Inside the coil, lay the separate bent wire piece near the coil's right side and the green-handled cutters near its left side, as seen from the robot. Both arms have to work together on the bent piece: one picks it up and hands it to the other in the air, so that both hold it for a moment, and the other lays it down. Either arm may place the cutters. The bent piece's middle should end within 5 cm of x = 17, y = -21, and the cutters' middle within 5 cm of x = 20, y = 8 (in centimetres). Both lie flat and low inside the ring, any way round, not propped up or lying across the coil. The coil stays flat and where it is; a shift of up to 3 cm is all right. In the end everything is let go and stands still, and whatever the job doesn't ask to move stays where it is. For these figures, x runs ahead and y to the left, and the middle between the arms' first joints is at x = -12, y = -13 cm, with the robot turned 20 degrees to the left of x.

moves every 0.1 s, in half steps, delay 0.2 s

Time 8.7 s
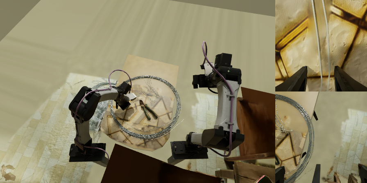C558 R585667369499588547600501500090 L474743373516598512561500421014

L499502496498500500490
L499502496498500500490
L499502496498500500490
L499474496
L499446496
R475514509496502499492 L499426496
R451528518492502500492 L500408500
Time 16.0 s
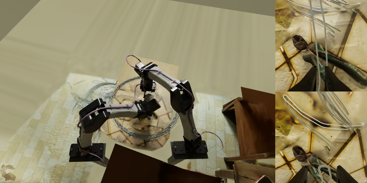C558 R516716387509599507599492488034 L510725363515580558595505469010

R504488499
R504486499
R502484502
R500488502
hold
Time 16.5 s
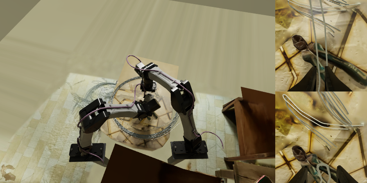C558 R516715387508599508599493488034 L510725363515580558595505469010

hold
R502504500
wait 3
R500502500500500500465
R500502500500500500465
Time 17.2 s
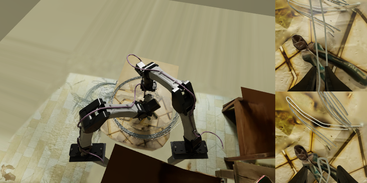C558 R516714387507599509599494488034 L510725363515580558595505469010

R500502500500500498487
R500502500500500500492
R500502500500500500492
R500502500500500500492
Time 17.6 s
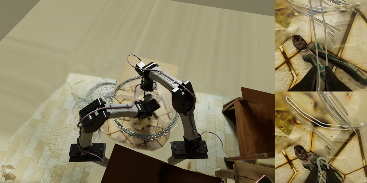C558 R516715387507599509599494488009 L510725363515580558595505469010

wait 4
L500500500500500500520
L500500500500500500520
L500498500502500500517
hold
hold
hold
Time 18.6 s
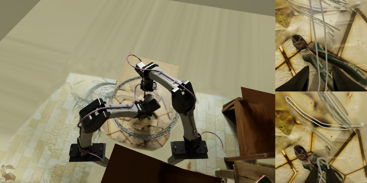C558 R516715387507599509599494488009 L510725363515580558595505469029

L494476483500500500510
L489452466500500500510
L487454468500500500506
R522504489492504502492 L489454484493488497508
R545510481485508505492 L489466504485474495508
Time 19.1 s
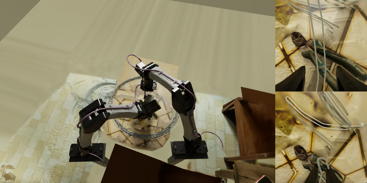C558 R516715387507599509599494488009 L511723359515581557594505467039

R561514471477510507492 L488478513475462497512
R568508474476510511492 L484496513467458499508
R562506473476508513492 L475518505460458502512
R558510466474508513492 L467528497456458505508
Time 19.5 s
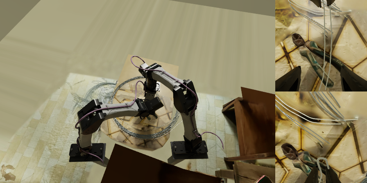C558 R524719384506600499598493482009 L514715362514583554598497480054

R554516462474506513492 L468526494456458505512
R554522462472506514492 L474522493458458503508
R550528463472506514492 L476522493458458503512
R546532466474506513492 L474524491456458503508
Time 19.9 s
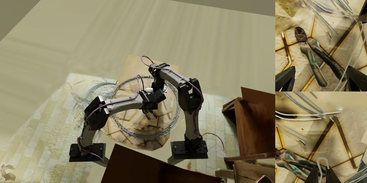C558 R535723380502599486597495477009 L513717364506591541600493500069

R538540468476506513492 L473526489456456503509
R533548473480504512492 L473526487456458503505
R519538482486502509492 L474522483464468505500
R512542487489498506492 L476520481466472505500
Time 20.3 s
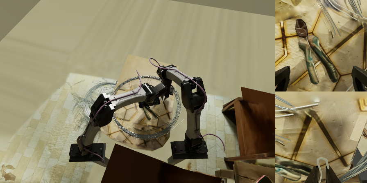C558 R543728376496597476596497472009 L513719367503596527597491522081

R508546490493498506492 L476516481468476504500
R510550488493498504492 L478516484470476504500
R512546489493498504492 L479514486475478505500
R505538495495498503492 L478516484475480507500
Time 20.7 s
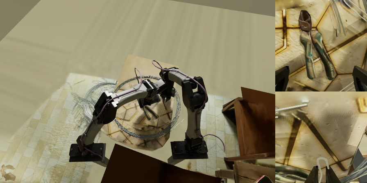C558 R545733374495596474596498472009 L513720367502599516594493534081

R503534495 L480514484477482507500
R501532494495500503492 L480514484476484505500
R500532492494500501492 L477514486476484505500
R500532492492500502492 L477514486479482506500
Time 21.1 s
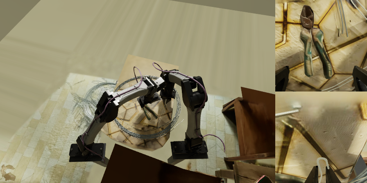C558 R546737374494596474596498473009 L513721367502600509591494542081

R502532491492500502492 L479514488479484506500
R502526489492500502492 L481512486481488506500
R502520489492500502492 L480510484485492507500
R502514489492500502492 L480508484487494507500
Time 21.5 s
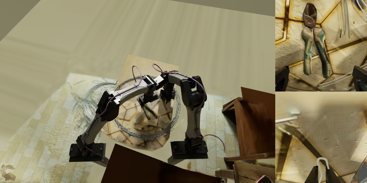C558 R545740375494596474596498473009 L513721367502600504588496548081

R502512489492500502492 L480508484489496506500
R502512487492500502492 L481508486489496506500
R502512487492500502492 L483508487491498506500
R502512489492500502492 L486508491493498506500
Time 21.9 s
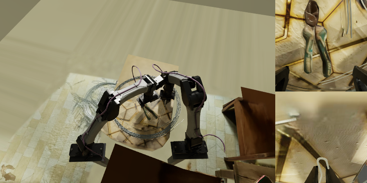C558 R545740375494596474596499473009 L512721366502600501587498549081

R502508491 L491506494495498505500
R501502494 L495506495
R501500496 L498504498
R501498496
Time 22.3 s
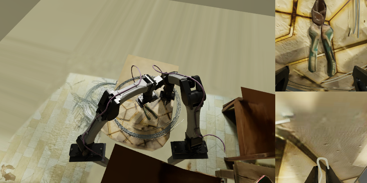C558 R546742374493596472596499472009 L510723365499600498586502550081

R501498496 L503496504
R501498496 L503496504
L503496504
L503496504
L503496504
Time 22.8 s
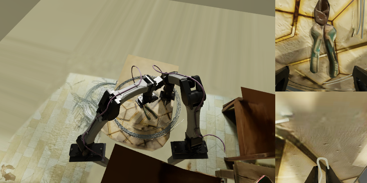C558 R546742374493596471596499472009 L510723365499600497586503550081

L502498502
hold
hold
hold
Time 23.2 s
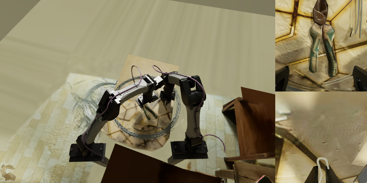C558 R546742373493595471596499472009 L510722365499600498586502550081

R500500502502500500522 L500516502
R500500502502500500522 L498530502502498500500
R500484502502500500517 L498544502
R499466504 L496554501500496500500
R501438504504500499500 L501548504
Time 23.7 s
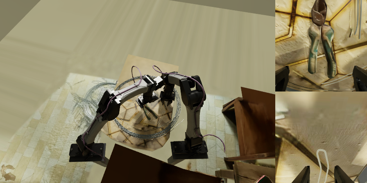C558 R546742373493595470596498473029 L510726365499600497586503551081

R504410507510500500500 L503544505504494497500
R503404514515500501500 L503538505
R512398510520500500509 L503538504
R524408505520500496509 L501540504
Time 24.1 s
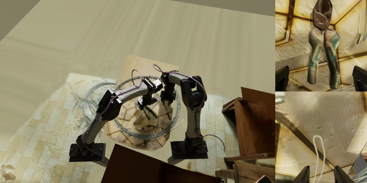C558 R546734372493595470596498473029 L510731365499600498585502553081

R529418500519500494505 L498544500
R525440501515500495500 L496536499
R529454500513500495512 L496534499
R530464498511500496512 L496530499
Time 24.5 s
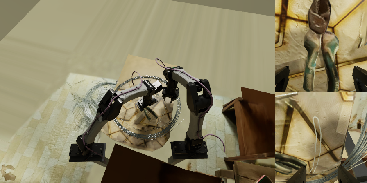C558 R548723372494597478596500472038 L510735365500600499585501553081

R532466497513500495507 L496530499
R528466498513498495500 L496532499
R523468501513498495500 L496530499
R519472502512498498500 L493528497
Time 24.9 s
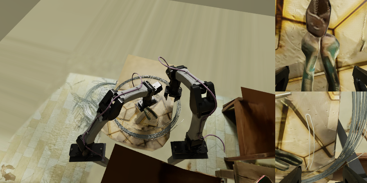C558 R552719370495598481596499472049 L511737366501600499585500553081

R521474502512500498500 L493526495
R521474502512500498500 L491526496
R519474504512500498500 L493526495
R515478505512498498500 L493524495
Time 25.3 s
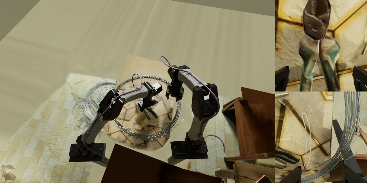C558 R554717369496598483596499472049 L511739366501600499585500553081

R511482506510498498500 L493520495
R509486506507500496500 L491518496
R506486507508500498500 L491516496
R506486507508500498500 L491516496
